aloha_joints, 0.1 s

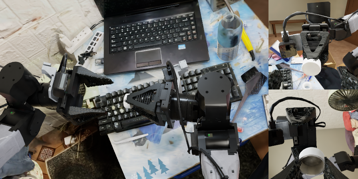R joints 5 59 30 21 -80 89, 220 -47 853, 12 99 -3, -11 -2 -99, 31. L joints -11 67 38 26 79 2, 224 14 875, -2 -100 -1, -100 2 4, 73. Camera -3 -202 1434, 39 24 -89, 9 -97 -22
[-0.192, 1.171, 0.658, 0.451, 1.383, 0.027, 0.78, 0.079, 1.029, 0.526, 0.374, -1.388, 1.546, 0.33]

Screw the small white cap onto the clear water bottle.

[-0.215, 1.193, 0.638, 0.521, 1.430, 0.025, 0.77, 0.044, 0.995, 0.519, 0.482, -1.449, 1.590, 0.17]
